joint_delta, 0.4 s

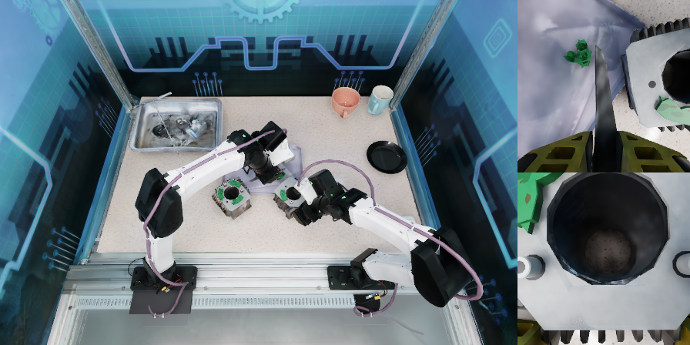R joints 33 68 34 -29 -5 -8, 214 -144 68, 32 34 -88, 69 -72 -2, 65. L joints -47 110 97 -56 2 11, 296 -29 152, 21 -29 -93, -85 -52 -4, 17. Camera -169 2 960, 50 1 -86, 0 -100 -1

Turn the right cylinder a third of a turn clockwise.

R621492509549694818482 L500500500500500500483
